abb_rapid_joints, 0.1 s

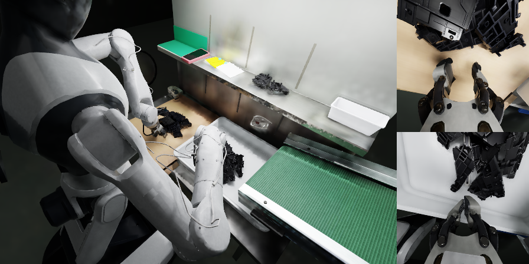R joints -66 -31 51 -117 -36 22 75, 344 -256 80, 22 8 -97, 37 -93 0, 0. L joints -6 -78 50 -108 -112 31 50, 311 122 24, 32 12 -94, 37 -93 1, 41. Camera -38 -570 803, 48 51 -71, 73 -68 0
T_ROB_R: MoveAbsJ [-65.8,-30.7,50.8,-116.8,-36.2,22.4,74.8], vmax, fine, tool0;
T_ROB_R: g_MoveTo 0.0;
T_ROB_L: MoveAbsJ [-6.0,-77.7,49.6,-108.2,-112.5,31.3,49.5], vmax, fine, tool0;
T_ROB_L: g_MoveTo 40.5;

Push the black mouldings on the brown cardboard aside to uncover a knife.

T_ROB_R: MoveAbsJ [-66.9,-31.5,49.4,-115.1,-37.2,21.6,73.4], vmax, fine, tool0;
T_ROB_L: MoveAbsJ [-6.7,-77.0,50.5,-105.3,-109.8,32.3,44.9], vmax, fine, tool0;
T_ROB_L: g_MoveTo 40.2;
